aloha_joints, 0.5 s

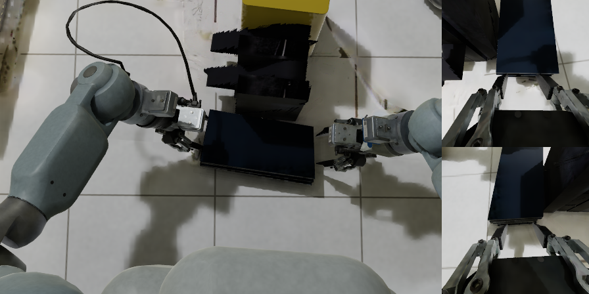R joints -50 51 -12 74 -10 2 -57, 336 -150 49, -3 55 -83, 100 5 0, 56. L joints 52 -62 4 -72 21 1 63, 353 87 48, -5 -56 -83, -100 8 0, 56. Camera 99 36 1434, 16 1 -99, 7 -100 0
[0.905, -1.077, 0.066, -1.263, 0.373, 0.015, 1.105, 0.56, -0.880, 0.886, -0.215, 1.294, -0.180, 0.031, -1.001, 0.55]

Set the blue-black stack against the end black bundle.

[0.871, -1.104, 0.072, -1.225, 0.371, -0.003, 1.112, 0.56, -0.850, 0.916, -0.219, 1.258, -0.177, 0.052, -1.014, 0.55]
